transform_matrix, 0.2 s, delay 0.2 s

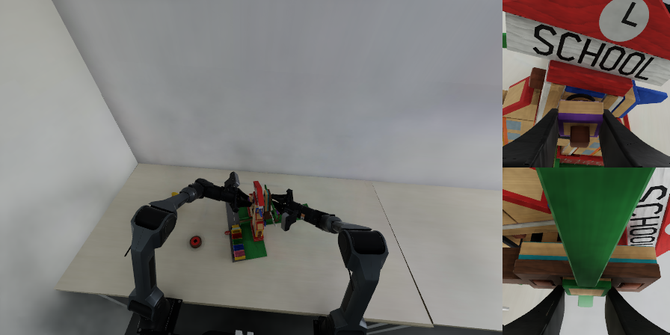R 419 -80 180, 49 85 -20, 26 7 96, 30. L 395 29 186, 12 -87 -48, -93 -27 25, 31. Camera -93 -7 906, 69 4 -72, 10 -99 3
right matrix: -0.831 0.261 0.491 0.419 0.524 0.072 0.848 -0.080 0.186 0.963 -0.197 0.180; gripper: 0.030
left matrix: 0.343 -0.932 0.120 0.395 -0.416 -0.265 -0.870 0.029 0.842 0.249 -0.478 0.186; gripper: 0.031

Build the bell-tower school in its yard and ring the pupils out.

right matrix: -0.831 0.261 0.491 0.419 0.524 0.072 0.848 -0.080 0.186 0.962 -0.197 0.180; gripper: 0.000
left matrix: 0.342 -0.933 0.111 0.394 -0.420 -0.257 -0.870 0.032 0.840 0.251 -0.480 0.186; gripper: 0.000
